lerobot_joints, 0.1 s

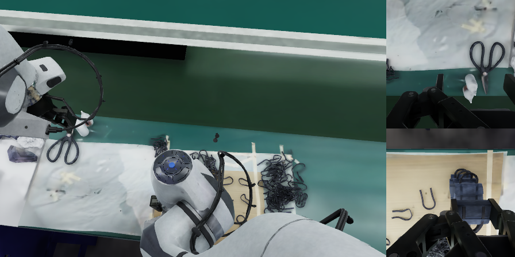R joints 24 -9 30 -154 9 147 46, 244 21 127, -1 0 -100, 1 100 0, 41. L joints 2 -23 6 -147 3 124 4, 396 359 259, -1 0 -100, 0 100 0, 76. Camera 63 -36 966, 46 5 -89, 10 -99 0
{"right_j1.pos": 24.0, "right_j2.pos": -8.5, "right_j3.pos": 30.2, "right_j4.pos": -154.5, "right_j5.pos": 8.7, "right_j6.pos": 147.1, "right_j7.pos": 45.8, "right_grip.pos": 47, "left_j1.pos": 2.0, "left_j2.pos": -23.4, "left_j3.pos": 5.5, "left_j4.pos": -147.4, "left_j5.pos": 3.3, "left_j6.pos": 123.8, "left_j7.pos": 3.9, "left_grip.pos": 86}

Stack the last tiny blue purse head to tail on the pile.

{"right_j1.pos": 24.2, "right_j2.pos": -9.3, "right_j3.pos": 30.2, "right_j4.pos": -154.9, "right_j5.pos": 8.9, "right_j6.pos": 146.9, "right_j7.pos": 45.7, "right_grip.pos": 1, "left_j1.pos": 2.0, "left_j2.pos": -24.4, "left_j3.pos": 5.5, "left_j4.pos": -148.2, "left_j5.pos": 3.3, "left_j6.pos": 123.9, "left_j7.pos": 4.0, "left_grip.pos": 85}
